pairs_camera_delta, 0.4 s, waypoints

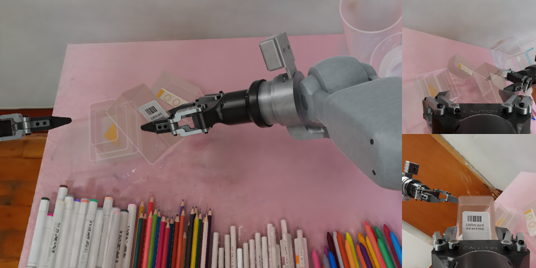R -70 -21 852, -86 12 49, 44 -32 84, 70. L -221 -20 850, 87 -13 47, 47 -2 -88, 89. Camera 871, -23 -39 -89

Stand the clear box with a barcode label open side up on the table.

R: position x=-17 y=-15 z=-12 rotation rx=-7.6 ry=-7.8 rz=+13.3 grip=-10 | L: position x=+20 y=-13 z=-6 rotation rx=-1.4 ry=+14.6 rz=-9.5
